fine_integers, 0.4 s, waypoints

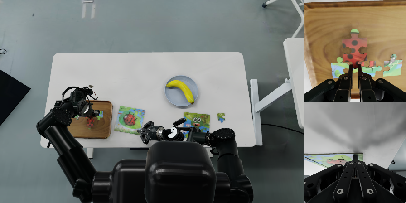R 278 109 18, 18 71 -68, -97 24 0, 0. L 348 380 52, 0 0 -100, 2 100 0, 11. Camera 20 29 1296, 32 1 -95, 3 -100 0
27768,10872,1781,-14862,19007,6448,0,34847,38012,5205,377,31378,-24,1094

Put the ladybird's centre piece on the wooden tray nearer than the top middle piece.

27668,10198,1082,-14794,19305,6262,0,34543,40246,3977,-26,31350,-43,0
